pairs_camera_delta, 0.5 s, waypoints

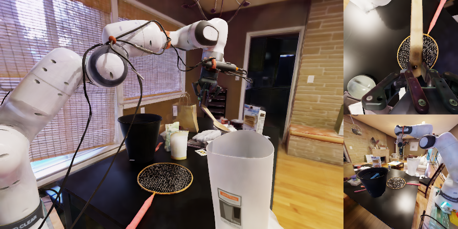R 141 -46 772, -16 98 14, -98 -15 -11, 23. Camera 539, 1 -98 -22

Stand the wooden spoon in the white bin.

position x=+23 y=+15 z=-129 rotation rx=+35.5 ry=-17.9 rz=+8.5 grip=-23
